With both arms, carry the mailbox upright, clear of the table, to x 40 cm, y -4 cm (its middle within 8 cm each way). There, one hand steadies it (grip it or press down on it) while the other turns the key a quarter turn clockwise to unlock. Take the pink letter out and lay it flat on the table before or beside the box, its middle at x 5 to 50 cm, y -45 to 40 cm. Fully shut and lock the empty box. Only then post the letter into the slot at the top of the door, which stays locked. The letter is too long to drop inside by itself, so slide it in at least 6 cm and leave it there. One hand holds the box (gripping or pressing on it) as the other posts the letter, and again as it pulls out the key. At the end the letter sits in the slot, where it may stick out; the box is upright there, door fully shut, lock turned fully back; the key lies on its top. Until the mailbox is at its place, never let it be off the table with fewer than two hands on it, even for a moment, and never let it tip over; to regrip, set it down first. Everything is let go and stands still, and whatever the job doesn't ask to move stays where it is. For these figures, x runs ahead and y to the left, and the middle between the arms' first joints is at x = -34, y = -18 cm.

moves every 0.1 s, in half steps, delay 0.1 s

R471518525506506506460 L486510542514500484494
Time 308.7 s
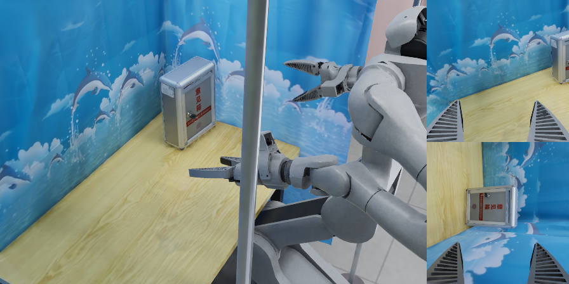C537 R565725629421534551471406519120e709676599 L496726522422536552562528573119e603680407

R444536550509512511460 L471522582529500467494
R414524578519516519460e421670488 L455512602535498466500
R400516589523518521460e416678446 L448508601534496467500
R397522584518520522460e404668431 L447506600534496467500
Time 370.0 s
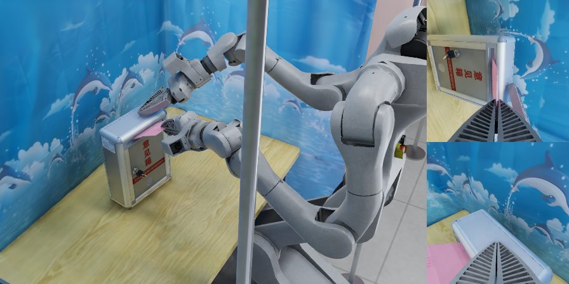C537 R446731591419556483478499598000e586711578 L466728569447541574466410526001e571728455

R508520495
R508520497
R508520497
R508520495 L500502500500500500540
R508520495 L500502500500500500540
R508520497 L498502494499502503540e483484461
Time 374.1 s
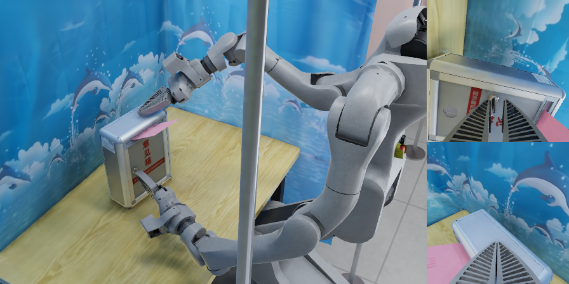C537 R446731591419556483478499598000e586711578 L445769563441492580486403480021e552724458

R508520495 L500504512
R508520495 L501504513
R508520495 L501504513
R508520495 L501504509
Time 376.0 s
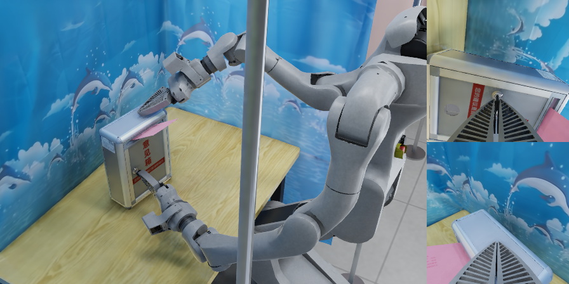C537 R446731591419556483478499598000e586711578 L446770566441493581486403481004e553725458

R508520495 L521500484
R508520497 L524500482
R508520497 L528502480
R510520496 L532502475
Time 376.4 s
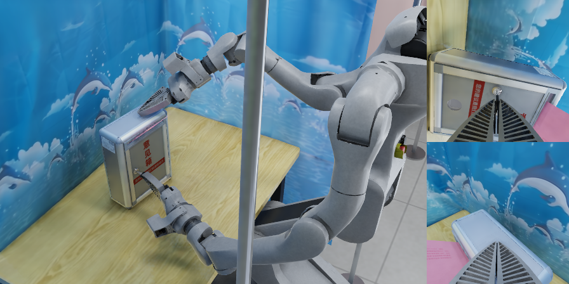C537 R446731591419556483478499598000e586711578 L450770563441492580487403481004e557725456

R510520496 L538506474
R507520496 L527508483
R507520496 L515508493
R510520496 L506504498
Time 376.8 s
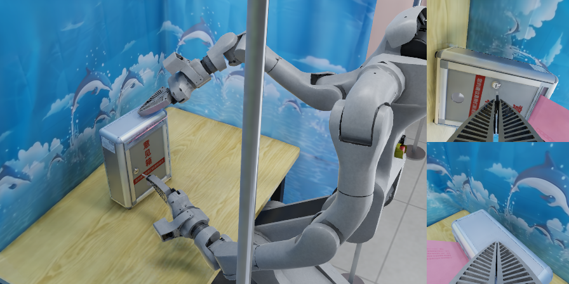C537 R446731591419556483478499598000e586711578 L454769559441492580487403480004e562726452

R510520496 L504506500
R508520497 L503506498
R508520497 L504504500
R508520495 L504504500
R508520495 L503504501
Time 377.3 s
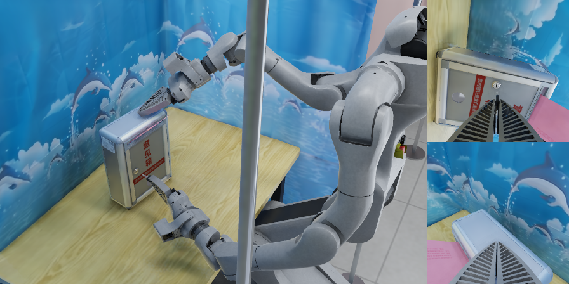C537 R446731591419556483478499598000e586711578 L455770559441492580487403481004e562726452

R508520497
R508520497
R510520496
R510520496
R507520496 L486474490482506513497
R507520496 L473448479466512529497
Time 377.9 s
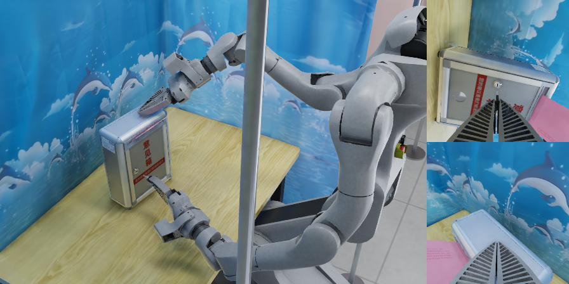C537 R446731591419556483478499598000e586711578 L454768559443494582488402485004e561724449

R510520496 L465434468459514536497
R510520496 L466438469456514535497
R508520497 L467438471456514535497
R508520497 L467438471457516537497
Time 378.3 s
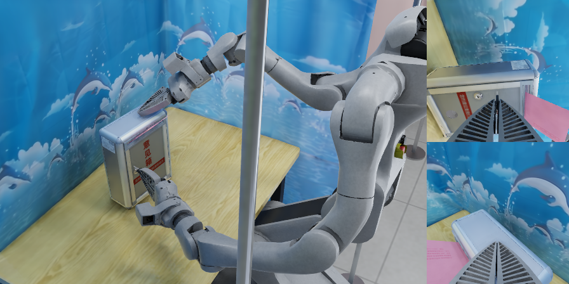C537 R446731591419556483478499598000e586711578 L447755553451506587513402514004e556717439

R508520495 L470440474457518537497
R508520495 L469436477459516536497
R508520497 L475428490462518538497
R508520497 L483428499464522540497
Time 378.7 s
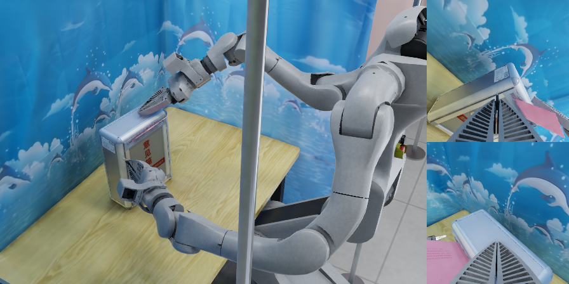C537 R446731591419556483478499598000e586711578 L441743549459520589539416538004e548705431

R510520496 L485422507465524539497
R510520496 L486418511466526540497
R508520497 L487422517469526541497
R508520497 L486424519469524541497e448436504
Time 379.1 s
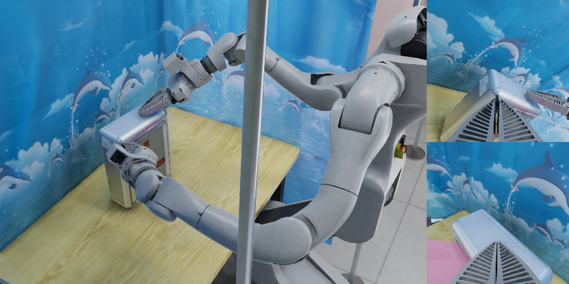C537 R446731591419556483478499598000e586711578 L439729551467532589567441546004e537692428

R510520496 L483444537474522533497e446452520
R508520495 L483462558479520527497
R508520497 L474474571486516526497
R508520497 L469478581487512525497
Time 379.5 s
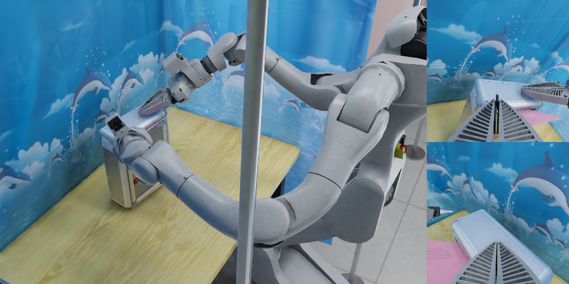C537 R446731591419556483478499598000e586711578 L437725561473542587583464543004e526684433

R508520495 L469482579492510521497
R510520496 L471484570495510518497
R508520497 L482496547498506511497
R508520497 L487498527501502509497
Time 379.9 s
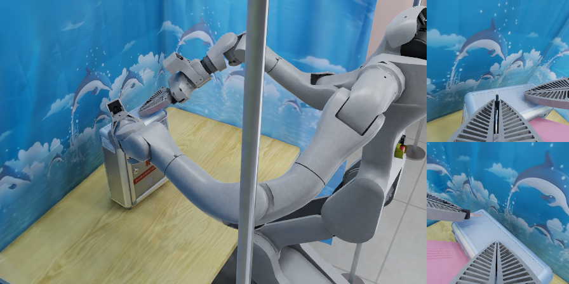C537 R446731591419556483478499598000e586711578 L433726573474545586589476539004e519683442

R510520496 L494518513
R508520495 L500526507
R507520496 L502516503
R508520497 L501506502
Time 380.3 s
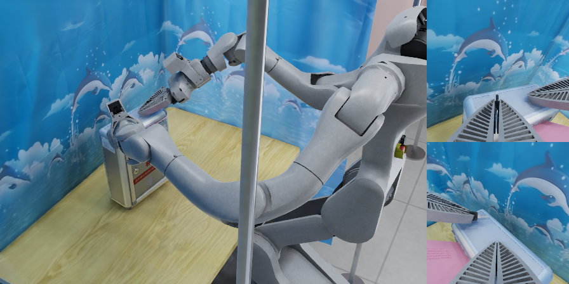C537 R446731591419556483478499598000e586711578 L433730575473544586589477539004e518685444

R510520496
R510520496
R508520497
R508520497
R508520495
R508520495
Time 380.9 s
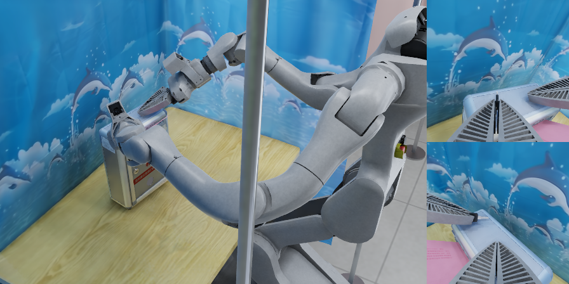C537 R446731591419556483478499598000e586711578 L432729575473544586589478539004e518685444

R508520497
R508520497 L501500502500500500540
R510520496 L500500500500500500540
R510520496 L500500500500500500530
R508520497 L500500500500500500508
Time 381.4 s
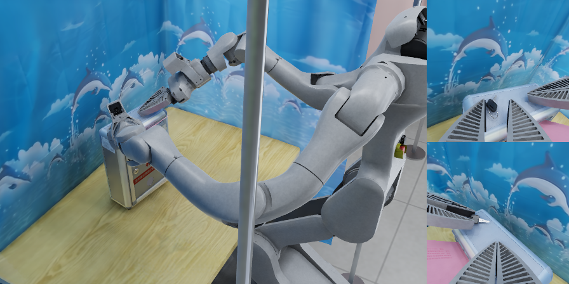C537 R446731591419556483478499598000e586711578 L433729575473544586589477539042e518685444

R507520496
R508520495
R510520496
R508520497
R508520497
R508518497 L500498500
R508510497 L501488494
R506502498 L504480491
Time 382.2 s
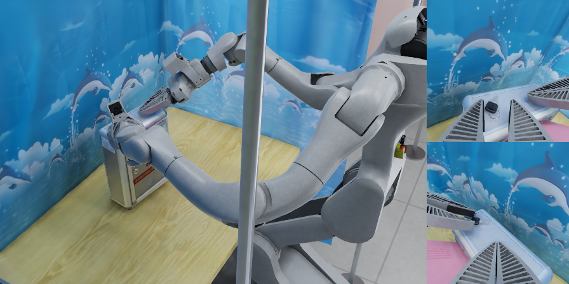C537 R446731591419556483478499598000e586710578 L433729575473543586589478539044e518684443

R507488503 L506468480
R508474505499502498500 L509462473
R519458514500508507500 L513460456
R532454520500512512500 L517460444
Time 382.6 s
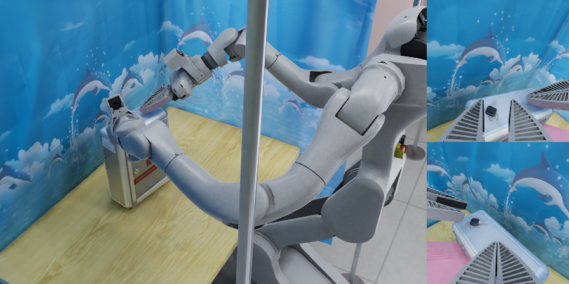C537 R448726592419556484481500598000e587711578 L434720570473542586589477539044e521681438

R551464529497516514500 L522466434
R561466537496518517500 L528470428
R540486522498512508500 L522492456
R517504504 L512514485
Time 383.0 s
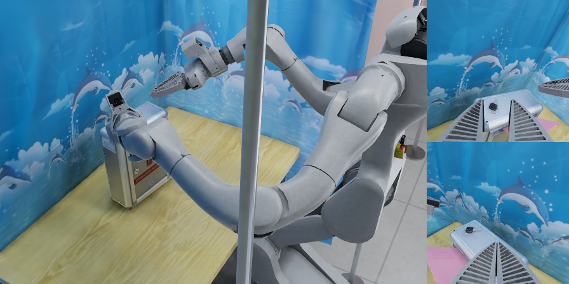C537 R457718598413548491490500600000e593716575 L436712559472542586589478539044e525676431

R503506498 L507506500
L504500500
hold
hold
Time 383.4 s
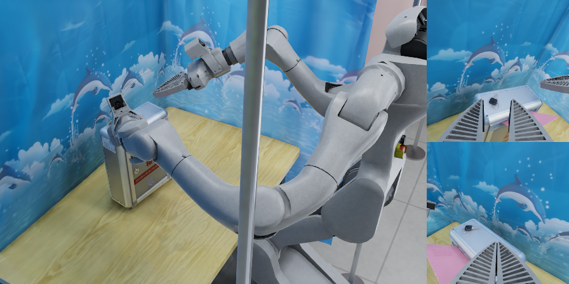C537 R458719598413548493492500600000e594717574 L437714558473544586589478539044e526676430

hold
hold
hold
hold
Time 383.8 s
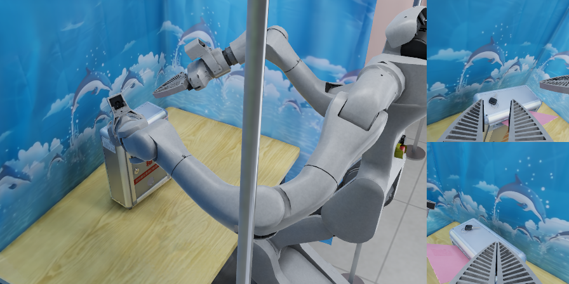C537 R458719598413548493491500600000e594717574 L438713558473544586589478539044e526675430

hold
hold
hold
hold
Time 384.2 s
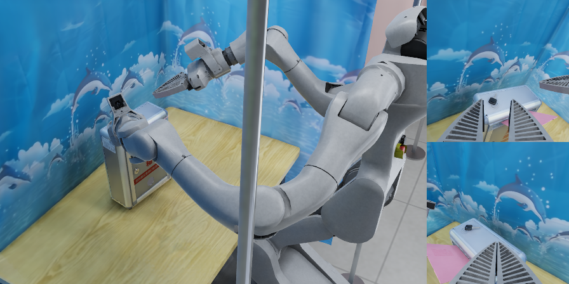C537 R458719598413548493491500600000e594717574 L438713558473544586589478539044e526675430

hold
hold
hold
hold
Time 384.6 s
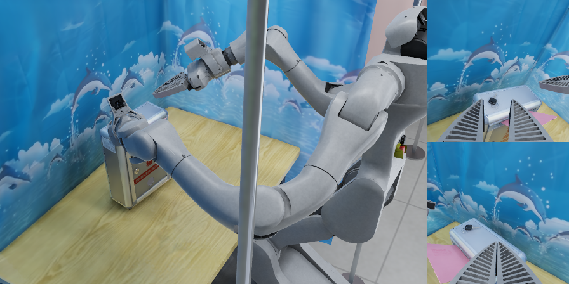C537 R458719598413548493491500600000e594717574 L438713558473544586589478539044e526675430

done
